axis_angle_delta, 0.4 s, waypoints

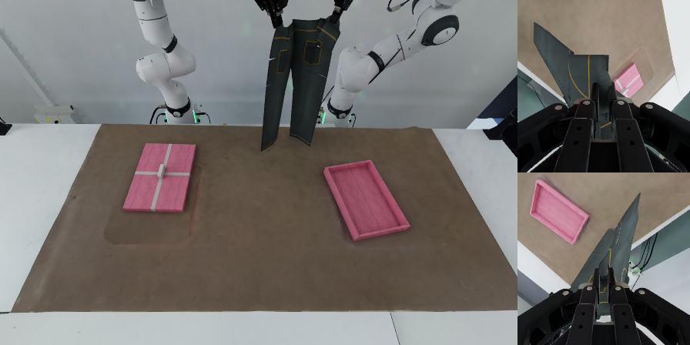R 289 22 556, 9 33 -94, -69 -66 -30, 11. L 263 191 555, 39 -33 -86, 72 -47 51, 12. Camera 1056 -56 894, -58 4 -81, 2 100 3

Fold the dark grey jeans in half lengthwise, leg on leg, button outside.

right position: 0.0 -0.1 -0.2; rotation: -0.08 -0.70 -0.71 0.2; gripper: 0.0
left position: -0.1 0.0 0.0; rotation: -0.17 -0.05 -0.98 0.5; gripper: 0.0
